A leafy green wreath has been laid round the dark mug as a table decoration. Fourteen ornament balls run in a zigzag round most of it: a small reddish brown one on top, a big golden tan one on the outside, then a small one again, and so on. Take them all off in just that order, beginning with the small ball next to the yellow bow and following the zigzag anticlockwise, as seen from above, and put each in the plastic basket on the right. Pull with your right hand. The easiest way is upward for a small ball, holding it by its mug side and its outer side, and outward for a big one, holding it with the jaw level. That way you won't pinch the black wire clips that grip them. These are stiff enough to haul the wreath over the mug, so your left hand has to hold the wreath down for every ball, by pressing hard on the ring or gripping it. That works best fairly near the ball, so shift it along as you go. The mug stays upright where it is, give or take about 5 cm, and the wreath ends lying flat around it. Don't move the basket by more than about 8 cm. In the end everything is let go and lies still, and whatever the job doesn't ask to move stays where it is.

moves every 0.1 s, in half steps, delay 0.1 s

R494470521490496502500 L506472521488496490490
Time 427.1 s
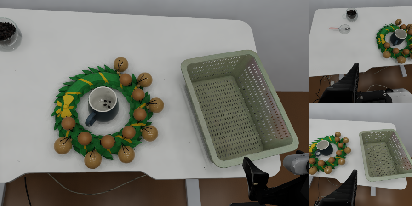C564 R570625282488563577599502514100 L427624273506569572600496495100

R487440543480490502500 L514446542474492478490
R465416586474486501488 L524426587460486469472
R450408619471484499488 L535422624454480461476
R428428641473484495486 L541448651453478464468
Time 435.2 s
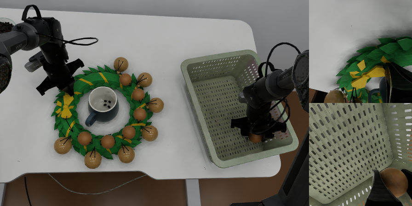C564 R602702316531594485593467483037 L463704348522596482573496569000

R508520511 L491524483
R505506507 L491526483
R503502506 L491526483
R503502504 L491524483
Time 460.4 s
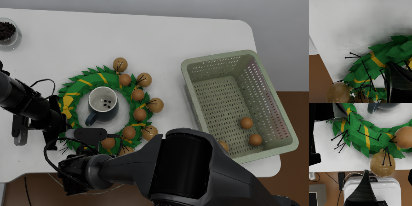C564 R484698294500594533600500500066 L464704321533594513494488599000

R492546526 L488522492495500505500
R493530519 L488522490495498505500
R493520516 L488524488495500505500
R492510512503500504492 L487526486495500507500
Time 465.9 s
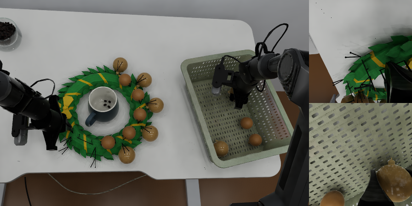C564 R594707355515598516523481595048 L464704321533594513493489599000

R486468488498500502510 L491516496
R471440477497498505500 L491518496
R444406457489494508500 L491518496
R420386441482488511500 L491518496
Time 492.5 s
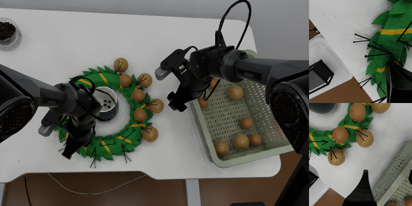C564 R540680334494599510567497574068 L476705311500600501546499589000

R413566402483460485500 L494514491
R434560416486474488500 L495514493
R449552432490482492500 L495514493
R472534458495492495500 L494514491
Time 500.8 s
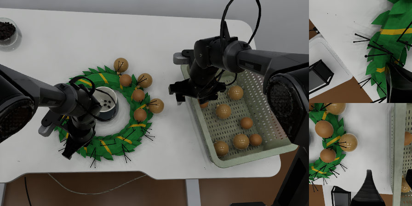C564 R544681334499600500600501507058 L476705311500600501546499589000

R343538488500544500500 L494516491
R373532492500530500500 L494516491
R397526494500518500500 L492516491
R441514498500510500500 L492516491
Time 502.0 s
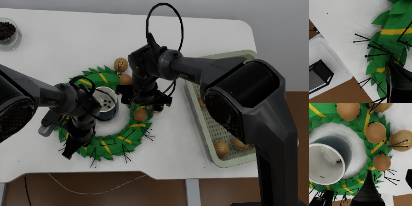C564 R514688332500600500598500481058 L476705311500600501546499589000

L494516491
L492516491
L494516491
L494516491
R502520500 L492516491
R506542499 L492516491
R504564501 L494516491
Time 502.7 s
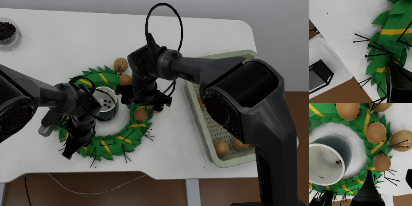C564 R515690331500600500598499481058 L476705311500600501546499589000

R502576502 L494516491
R504568501 L492518489
R504556501 L492520489
R502536502 L490522488
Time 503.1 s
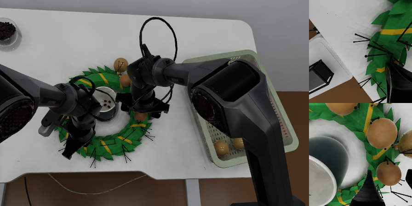C564 R515700331501600499598499481058 L476705311500600501546499589000

R503524504 L489522486
R501512504502500502491 L489524486
R501506504502500502491 L491526485496500503500
R501504504502500502460 L492526487
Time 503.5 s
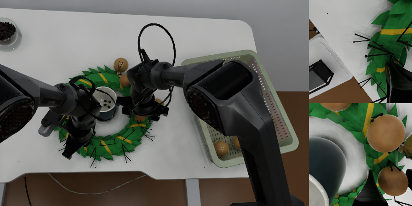C564 R515704330501600499598499481052 L476705311500600501546499589000

R501502504502500502460 L492524487
R503502504502500502463 L489526486
R500502502500500500463 L489526484
R500502502500500500463 L489526484
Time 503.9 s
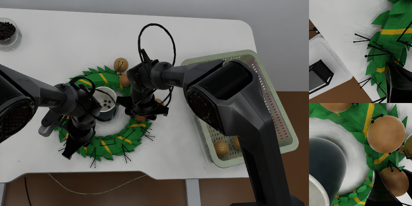C564 R515704331501600499598499481037 L476705311500600501546499589000

R499490506 L489526484
R497476507 L489526486
R499452506 L489524486
R497430507 L489524486
R517402505500486502490 L489526486
R535388504499472504490 L489526486
R567398502497442507490 L492522487
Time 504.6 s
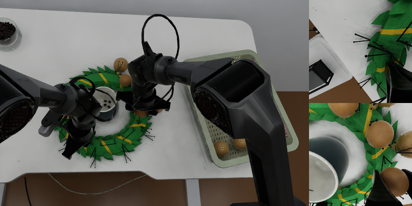C564 R516695332500600500599500484037 L476705311500600501545499589000

R594412493491422506490 L492520489496500501500
R606434491491406508490 L497506496
R606450491491402508490 L503494506498500500500
R606466493494400511490 L504472509
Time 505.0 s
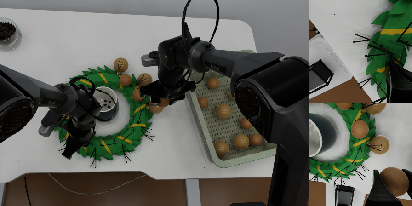C564 R531682334496600497597504526037 L476705311500600501546499589000

R606476493496400511490 L505450515497500496500
R613486494496400513490 L509420537498500490500
R615494496497400515490 L515396560497500482500
R613510496497402517490 L517392603500500478500
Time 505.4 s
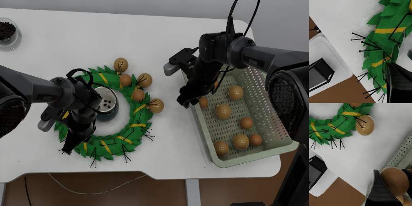C564 R550679334493599492568511572037 L477698314502600500546499589000

R607524495499402518490 L518396631501502473500
R578554492499414518490 L516428654503502473500
R551584491499426518490 L513460662503504473500
R520606488501448514490 L511500650502504475500
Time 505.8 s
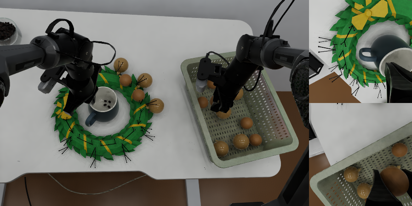C564 R568685334489598486523516596037 L480685337516599502544491589000

R502616487500464512490 L511524638500504478500
R494600489501482508490 L510530612498504480500
R494580491499492504490 L512528589499504482500
R495544493 L511512549500504488500
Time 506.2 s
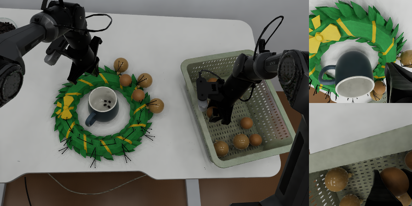C564 R569702333486598485503516599037 L481691360527596503543485589000

R495518495 L508496521501502492500
R494502499 L507486505
R494498499 L507480505
R494498499 L507482505
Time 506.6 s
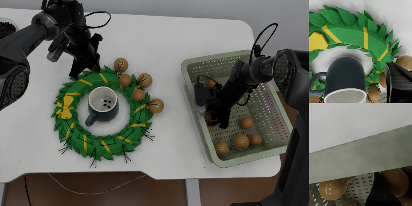C564 R570706332486598484502516599037 L481694364530595502542485589000

R494498499 L505482505
R494498499 L505482505
R496498499 L503486504
L501488504
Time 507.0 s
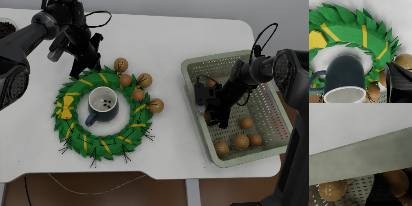C564 R569706332486598484503516599037 L482693364531595502543485589000

L501492504
hold
hold
hold
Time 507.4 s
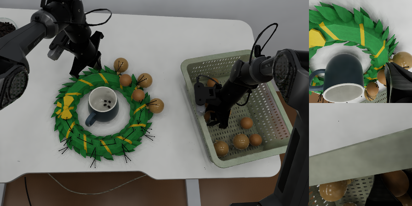C564 R569706332486598484503517599037 L482692364531595502543484589000

hold
hold
R500498502502500502514
R500496502502500502513
R501466504502500500511 L504524497
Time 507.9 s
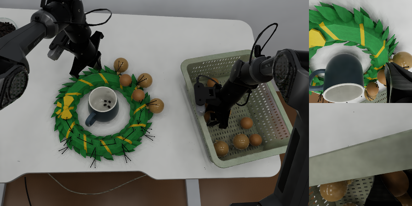C564 R569706331485598484502517599043 L482692364531595502543484589000

R501436508 L509548494
R498396511503500495500 L507562495
R496376509503498493500 L505568495
R479384508508496490508 L503562491
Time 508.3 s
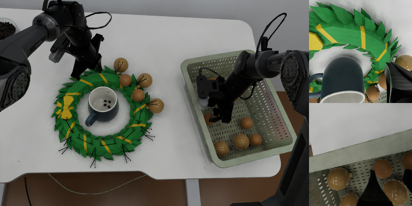C564 R568696333485598485502515599049 L483696364531595503543483589000

R461402509510494490508 L503554491
R424434510518492489512 L499548486
R398456508520492488509 L494548481
R376492512520488488509 L495540483
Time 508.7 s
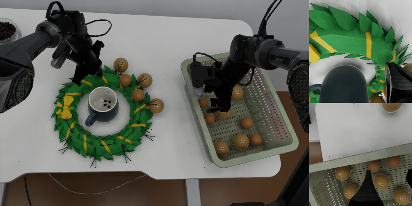C564 R560681335491599491498509600062 L482703363532595502543484589000

R367522516518488487505 L498526488
R376544524514490489500 L499522492
R387558528511494492500 L499522492
R413554526507498495500 L498522490
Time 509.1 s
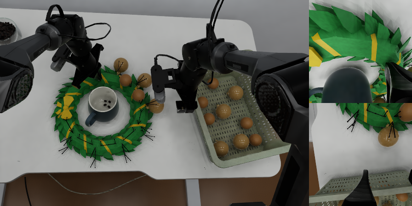C564 R538684336498600497490503599068 L482704363532595502543483589000

R431546525 L499522492
R461528519 L499520492
R482514513 L499520492
R496504509 L499518492
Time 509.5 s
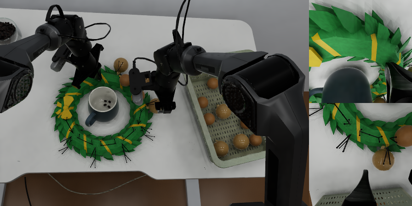C564 R528691339500600498490502599068 L482704363532595503543483589000

R499502508 L499518492
R499502506 L499518492
R499502504 L499518492
L499518492
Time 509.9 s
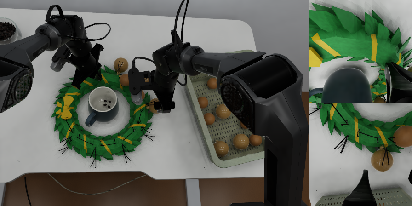C564 R528691339500600499490501600068 L482704363532595503543483589000

L499518492
L499518492
L499518492
L499518492
L499518492
L499518492
R498522502 L499520492
R494542503 L499522492
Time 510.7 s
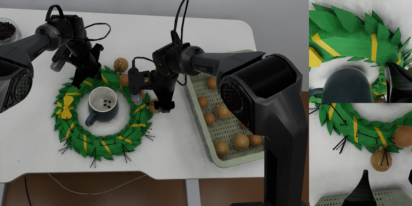C564 R528691340500600500490500600068 L482704363532595503543483589000

R494564503 L499522492
R496574503 L499522492
R498564502 L496532487494502503500
R498550502 L493542481493502505500
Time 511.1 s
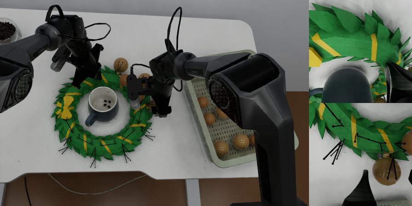C564 R527702340500600499490501599068 L482704363532595503543483589000

R498532502 L488550476491502506500
R499520504 L484558470489502508500
R498510502500500502490 L482566467487502508500
R500504502500500500490 L479574461486502511500
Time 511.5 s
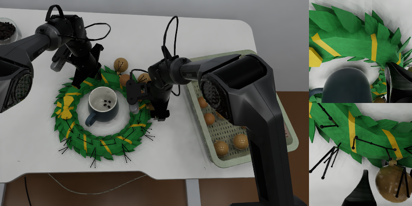C564 R527707340500600500490500599066 L482704363532595503543483589000

R500502502500500500460 L481572461486502511500
R502502500500500500460 L481572461487502508500
R502500500500500500460 L481572461487504508500
R502500500500500500460 L481572461487504508500
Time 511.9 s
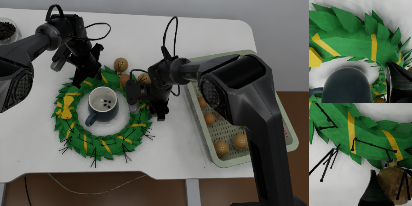C564 R527708340500600500490500599047 L482704363532595503543483589000

R502500500500500500460 L481572461488502510500
R513496502 L481572461488502510500
R523492502 L481572461487502508500
R539484503 L481572461487504508500
R556476504 L481572461487504508500
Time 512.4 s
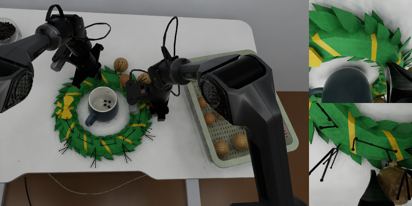C564 R527708340500600500489500599047 L482704363532595503543483589000

R563458501 L481572461488502510500
R560440495 L481572461488502510500
R544404484498506502490 L486556470491502508500
R536378473499510506490 L490542479493502505500
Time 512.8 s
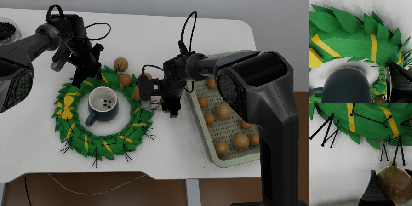C564 R536701341499600502490498600047 L482704363532595503543483589000

R540382464496528511490 L496530487496502503500
R546396463494544513490 L501518494498500502500
R568430459489568518490 L499520494
R587454454485584521490 L499522492
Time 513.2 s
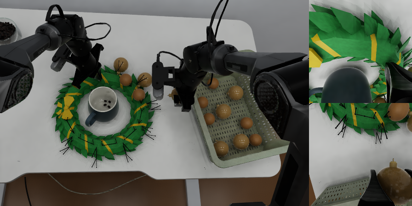C564 R541683339494600503505497600047 L482704363532595503543483589000

R605480451482594522490 L499522492
R611494450480596522490 L499522492
R611516451478596524490 L499522492
R612530455478594524490 L499522492
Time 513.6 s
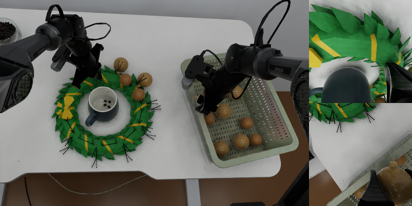C564 R559680332484599500553509584047 L482704363532595503543483589000

R590560459480580522490 L499522492
R568588461479566520490 L499522492
R540610464484544515490 L497522492
R525618467490528510490 L499522492
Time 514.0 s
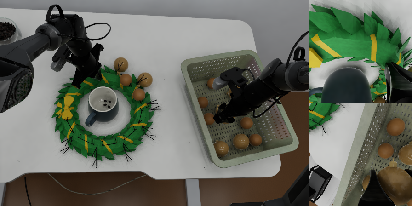C564 R573690326473596499582524552047 L482704363532595503543483589000

R514598475495514507490 L499522492
R509576480499506504490 L499522492
R501542486 L499522492
R498520488 L499522492
